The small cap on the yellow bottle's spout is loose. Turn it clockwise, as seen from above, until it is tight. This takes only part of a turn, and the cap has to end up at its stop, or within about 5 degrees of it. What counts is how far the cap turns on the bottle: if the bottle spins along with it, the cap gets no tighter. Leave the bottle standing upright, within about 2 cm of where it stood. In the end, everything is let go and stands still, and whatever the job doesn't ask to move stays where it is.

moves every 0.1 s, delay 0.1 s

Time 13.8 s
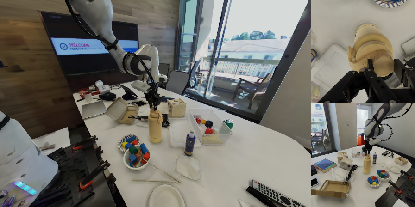C527 R494587399502600501435500576039e423451334

R488542487495514505490
R488541487494520506490
R488541487494530506490
R488540487494538506490
R489540487494534506490
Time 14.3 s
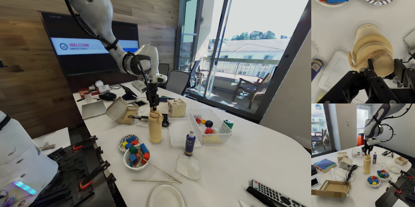C527 R494587399502600501455500589039e423451334

R489540487495528506490
R489540487495523506490
R489539487495521506490
R489540487495520506490
R489540487495520506490
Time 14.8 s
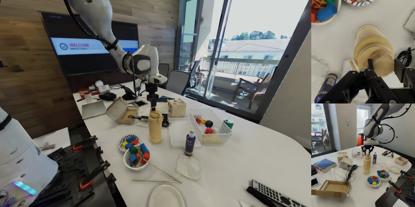C527 R494587399502600501488499599039e422451336

R489540488495520506490
R489540487495520506490
R500500500500500500490
R500500500500500500490
hold
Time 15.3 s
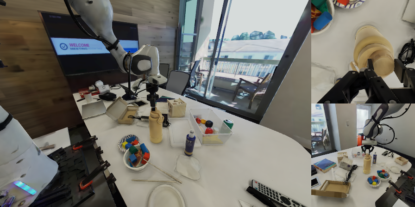C527 R495587399502600501503499600039e421451336

hold
hold
R499500500500500500540
R499500500500500500540
R499498500500500500540
